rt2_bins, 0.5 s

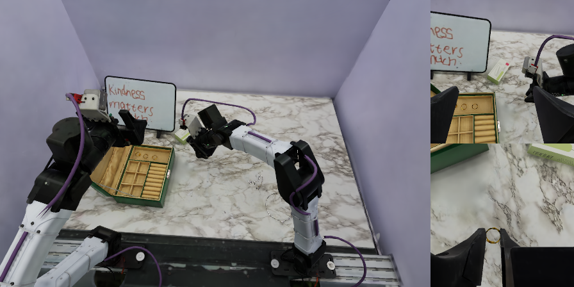R 360 53 92, 26 57 -78, 91 -41 0, 19. L 274 231 364, 97 -21 -14, -18 -96 23, 87. Camera -159 -5 900, 57 0 -82, 4 -100 3

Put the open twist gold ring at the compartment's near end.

0 125 178 132 132 127 149 218 128 128 128 128 128 128 0
